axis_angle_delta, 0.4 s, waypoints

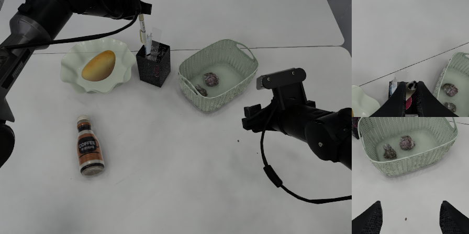R 352 -194 178, 66 20 -73, 30 -96 0, 54. L 555 78 275, 65 -40 -64, -41 -90 15, 8. Camera 22 -14 695, 51 0 -86, 1 -100 0

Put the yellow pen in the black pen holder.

right position: 0.0 0.0 0.0; rotation: -0.07 0.59 0.81 0.8
left position: -0.1 0.1 -3.8; rotation: -0.50 0.86 -0.03 0.5; gripper: 0.5
